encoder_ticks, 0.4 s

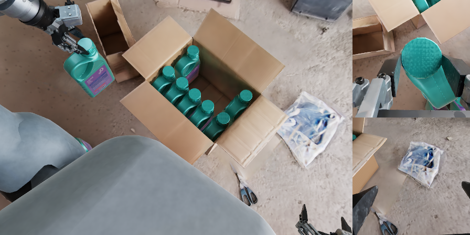R joints -123 68 71 136 27 -27 -30, 300 -328 386, 79 22 -58, 29 -96 2, 101. L joints 62 60 25 -115 -87 -9 43, 277 467 495, 27 -24 -93, -65 -76 0, 47. Camera 82 8 1184, 24 17 -96, 58 -81 0
653,2825,2851,3599,2359,1740,1712,101,2756,2736,2330,741,1056,1946,2532,47

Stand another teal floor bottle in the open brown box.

653,2825,2851,3599,2359,1740,1712,101,2820,2759,2071,679,906,2112,2437,34
